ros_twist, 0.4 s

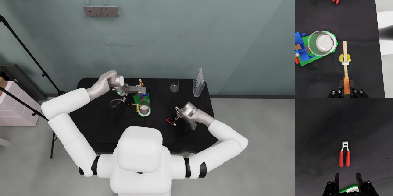R 408 -212 71, 18 30 -94, -80 60 4, 36. L 421 91 265, -3 -26 -96, -100 8 0, 11. Camera -128 -15 1243, 52 0 -85, 2 -100 2

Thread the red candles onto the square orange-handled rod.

right_twist: {linear: {x: 0.001, y: -0.005, z: -0.027}, angular: {x: -0.09, y: 0.00, z: 0.00}}
right_gripper: {position: 0.036}
left_twist: {linear: {x: 0.000, y: 0.000, z: 0.000}, angular: {x: 0.00, y: 0.00, z: 0.00}}
left_gripper: {position: 0.000}
